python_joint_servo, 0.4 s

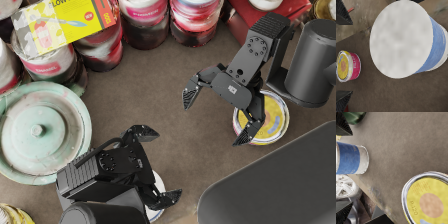R joints -22 -44 49 -114 -168 -19 -75, 276 -64 141, -26 49 -83, -88 -48 -1, 108. L joints 7 28 -33 -130 141 -41 77, 251 32 138, -2 -56 -83, 100 -2 0, 108. Camera 105 100 1107, 24 -10 -96, -40 -92 0
right.servo_j([-0.382, -0.770, 0.854, -1.988, -2.934, -0.325, -1.309])
right.gripper.move(0.108)
left.servo_j([0.121, 0.483, -0.573, -2.271, 2.454, -0.722, 1.352])
left.gripper.move(0.108)

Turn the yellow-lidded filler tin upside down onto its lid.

right.servo_j([-0.238, -0.881, 0.710, -2.003, -2.985, -0.279, -1.248])
left.servo_j([-0.084, 0.430, -0.751, -2.132, 2.484, -0.733, 1.349])
